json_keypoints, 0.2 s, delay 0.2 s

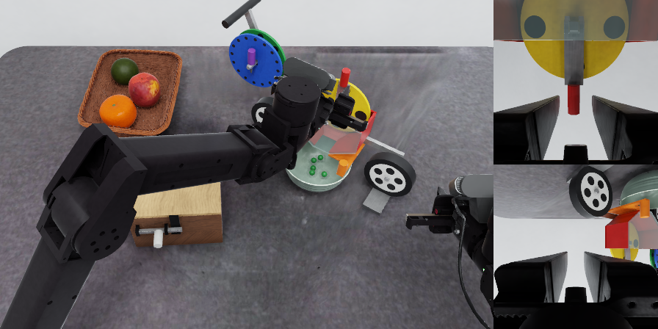R 275 -320 178, 91 0 -42, -1 100 -1, 18. L 469 -163 224, 82 -56 -14, 56 83 0, 35. Camera -138 0 753, 63 -1 -78, 0 -100 1
{"right": {"points": [166.2, -319.9, 228.0, 275.4, -338.9, 178.2, 275.2, -300.4, 177.9]}, "left": {"points": [371.0, -96.5, 241.0, 484.7, -140.6, 224.0, 453.9, -186.0, 224.3]}}

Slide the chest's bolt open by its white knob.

{"right": {"points": [166.4, -319.9, 228.1, 275.6, -339.4, 178.3, 275.4, -300.0, 178.0]}, "left": {"points": [321.9, -61.5, 247.0, 438.4, -93.6, 220.3, 408.7, -146.1, 222.2]}}
